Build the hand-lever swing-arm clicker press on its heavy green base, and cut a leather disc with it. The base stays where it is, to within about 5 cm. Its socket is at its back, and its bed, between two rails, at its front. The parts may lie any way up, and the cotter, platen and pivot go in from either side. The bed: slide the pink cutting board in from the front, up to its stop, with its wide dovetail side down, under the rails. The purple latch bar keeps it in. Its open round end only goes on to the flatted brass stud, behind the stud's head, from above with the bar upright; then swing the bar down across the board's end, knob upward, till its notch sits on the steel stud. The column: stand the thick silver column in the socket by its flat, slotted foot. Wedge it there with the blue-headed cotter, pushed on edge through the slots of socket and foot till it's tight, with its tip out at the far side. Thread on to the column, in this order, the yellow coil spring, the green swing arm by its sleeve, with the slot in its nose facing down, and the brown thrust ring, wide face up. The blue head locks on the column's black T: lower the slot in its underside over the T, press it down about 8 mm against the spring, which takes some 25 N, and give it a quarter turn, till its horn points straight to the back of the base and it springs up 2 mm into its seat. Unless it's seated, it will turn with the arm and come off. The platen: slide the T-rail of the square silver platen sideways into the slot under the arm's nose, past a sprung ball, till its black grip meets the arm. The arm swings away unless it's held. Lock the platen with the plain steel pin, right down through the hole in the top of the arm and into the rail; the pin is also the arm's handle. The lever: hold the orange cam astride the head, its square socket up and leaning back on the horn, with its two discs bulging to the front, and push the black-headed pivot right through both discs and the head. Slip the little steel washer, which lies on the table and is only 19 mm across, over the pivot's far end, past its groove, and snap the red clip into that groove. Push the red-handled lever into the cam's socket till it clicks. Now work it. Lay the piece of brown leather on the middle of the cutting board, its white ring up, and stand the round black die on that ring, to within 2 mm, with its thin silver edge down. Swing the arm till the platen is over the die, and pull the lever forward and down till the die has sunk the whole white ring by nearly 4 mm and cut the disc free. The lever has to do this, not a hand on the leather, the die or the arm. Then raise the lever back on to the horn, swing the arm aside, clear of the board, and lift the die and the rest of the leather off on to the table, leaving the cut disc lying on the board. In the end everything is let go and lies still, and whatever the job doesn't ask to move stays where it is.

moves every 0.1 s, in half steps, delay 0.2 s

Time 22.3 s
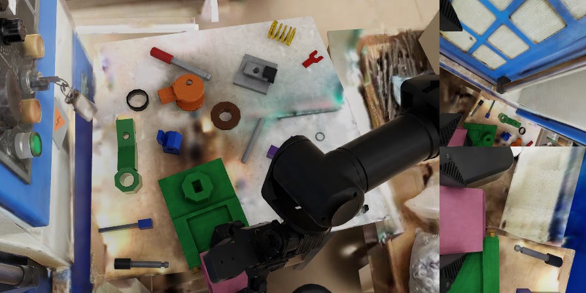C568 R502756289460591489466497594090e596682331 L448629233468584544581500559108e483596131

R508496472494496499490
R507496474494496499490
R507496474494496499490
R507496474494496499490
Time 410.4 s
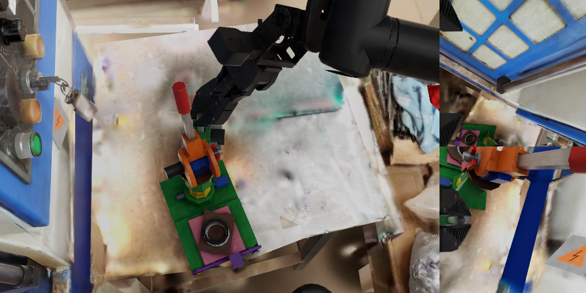C568 R492720350442576471456501590011e610663334 L448629233468584544581500559108e483596131

R557506484
R542506482
R533506481
R534506479
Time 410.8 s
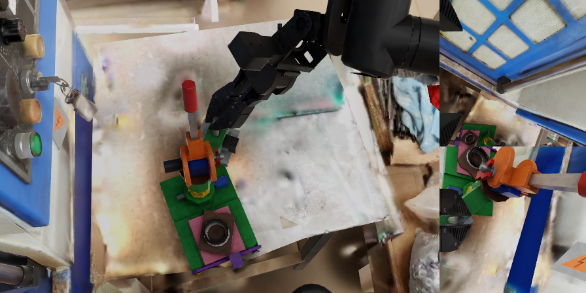C568 R500720348442576471457501590011e617656332 L448629233468584544581500559108e483596131

R532506475
R531504472
R530504471
R529506469
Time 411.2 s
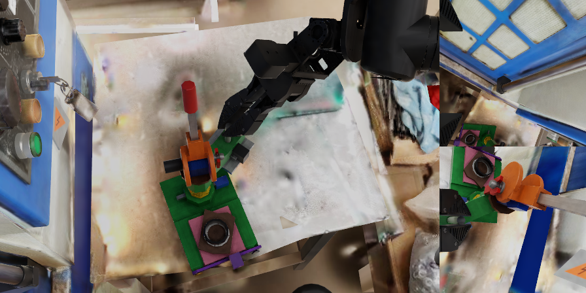C568 R505720344442576472457501590011e621647330 L448629233468584544581500559108e483596131

R531506454
R535506440
R530508429
R522508424
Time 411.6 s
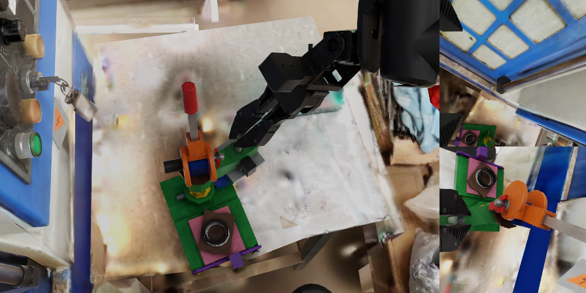C568 R511720338442577473457500590011e625637328 L448629233468584544581500559108e483596131

R512506418
R502506414494496499490e498476496
R489504423e493494503
R481502432
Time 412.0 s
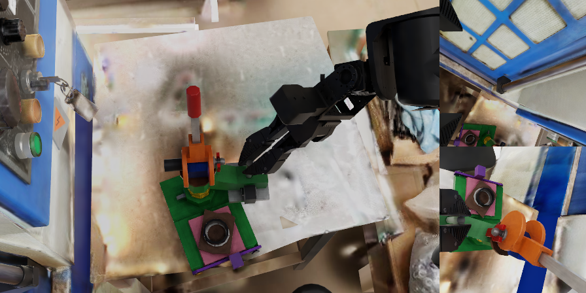C568 R513720324442577471457501590011e626630326 L448629233468584544581500559108e483596131

R471498437
R466496445
R474496462
R482496479
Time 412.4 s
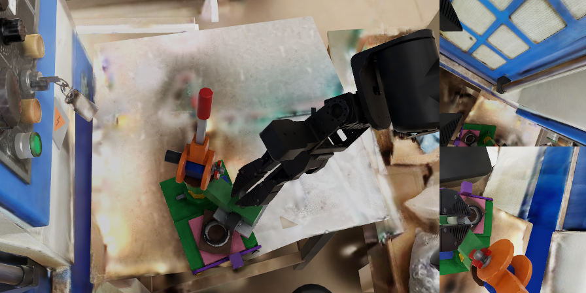C568 R508721312443577470456502590011e625634327 L448629233468584544581500559108e483596131

R487496487
R486496489
R486496489
R486496489
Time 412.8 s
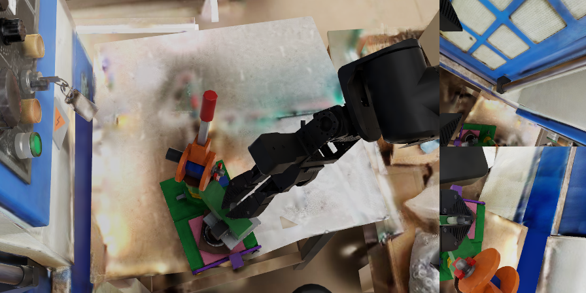C568 R505721309443577470456502590011e623642329 L448629233468584544581500559108e483596131

R485496490
R483496489
R486496489
R491496492
